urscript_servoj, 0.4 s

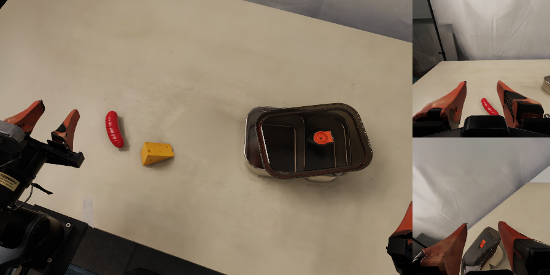R joints -3 3 -3 27 7 15, 185 -297 243, 100 -3 -1, -3 -76 -64, 56. L joints 3 4 -3 1 15 -1, 184 296 208, 98 3 -17, 3 -100 -3, 56. Camera -9 -38 720, 41 14 -90, 32 -95 0
servoj([-0.0605, 0.0515, -0.0473, 0.4648, 0.1268, 0.2637]) # right
rq_move(117) # right
servoj([0.0559, 0.0630, -0.0506, 0.0242, 0.2627, -0.0239]) # left
rq_move(117) # left

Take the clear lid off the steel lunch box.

servoj([-0.0255, 0.3268, -0.2421, 0.4153, 0.3115, 0.1718]) # right
rq_move(141) # right
servoj([0.0802, 0.4037, -0.3164, -0.0967, 0.4209, -0.1477]) # left
rq_move(141) # left
